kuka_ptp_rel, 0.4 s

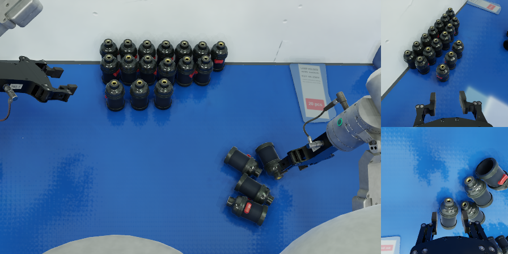R joints 59 46 -86 -110 -46 -34 60, 344 -84 74, 13 22 -97, -26 95 18, 40. L joints -59 74 83 -76 -58 0 -47, 474 338 160, 45 -64 -62, -82 -58 0, 39. Camera 5 209 718, 55 -13 -83, -8 -99 11

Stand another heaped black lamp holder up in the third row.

R: PTP_REL {A1 -0.99, A2 -1.17, A3 -0.38, A4 1.40, A5 -1.42, A6 1.47, A7 -0.64}
R: GRIP(41.2)
L: GRIP(40.4)
